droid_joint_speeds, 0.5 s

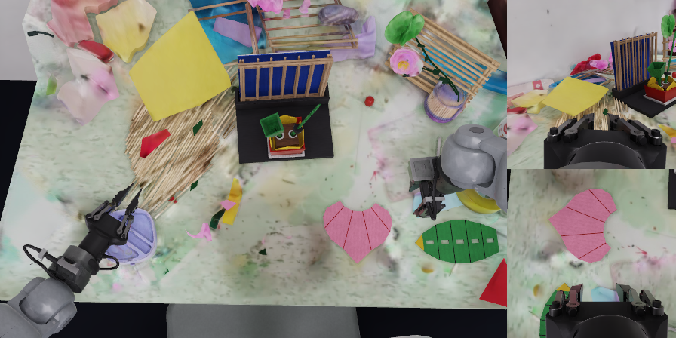R joints 54 26 -119 105 29 -27 -47, 375 -333 106, -2 5 -100, 100 0 -2, 51. L joints 23 -11 61 -104 -50 -27 -11, 452 246 150, 80 -53 -29, -58 -80 -13, 21. Camera 124 37 1326, 28 -3 -96, -11 -99 0

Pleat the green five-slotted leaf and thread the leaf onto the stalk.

[0.10, -0.13, -0.24, -0.03, -0.10, 0.09, 0.05, 0.43, 0.00, 0.00, 0.00, 0.00, 0.00, 0.00, 0.00, 0.75]
